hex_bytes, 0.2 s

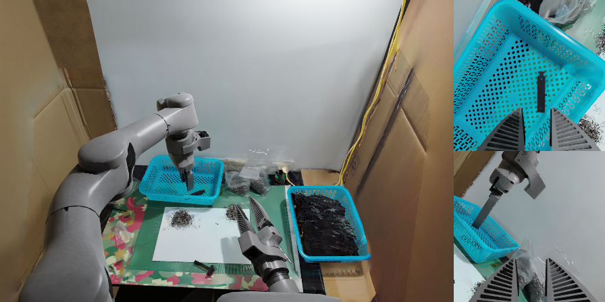R 58 738 618, -26 3 96, 74 -64 22, 40. L -139 798 767, 0 99 10, 50 9 -86, 38. Camera 878, 0 65 76, 100 0 0

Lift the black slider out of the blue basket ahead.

800800800800800800AB27FD81283F7F67FB803AF6
